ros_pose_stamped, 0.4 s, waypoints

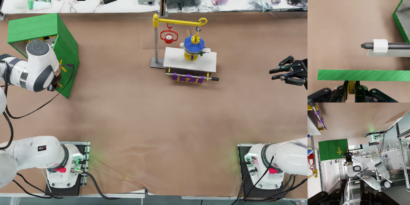R 306 -445 371, -10 97 -21, -99 -7 14, 24. L 362 552 177, 3 32 -95, 99 -14 -1, 11. Camera -38 26 1051, 32 2 -95, 0 -100 -2
right_pose: {position: {x: 0.3059, y: -0.4454, z: 0.3714}, orientation: {x: -0.538, y: 0.561, z: 0.497, w: 0.386}}
right_gripper: {position: 0.0239}
left_pose: {position: {x: 0.3616, y: 0.5520, z: 0.1774}, orientation: {x: -0.745, y: -0.647, z: -0.120, w: 0.112}}
left_gripper: {position: 0.0107}

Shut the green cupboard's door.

right_pose: {position: {x: 0.3059, y: -0.4454, z: 0.3716}, orientation: {x: -0.538, y: 0.561, z: 0.497, w: 0.386}}
right_gripper: {position: 0.0235}
left_pose: {position: {x: 0.3766, y: 0.6206, z: 0.1774}, orientation: {x: -0.834, y: -0.530, z: -0.131, w: 0.084}}
left_gripper: {position: 0.0000}
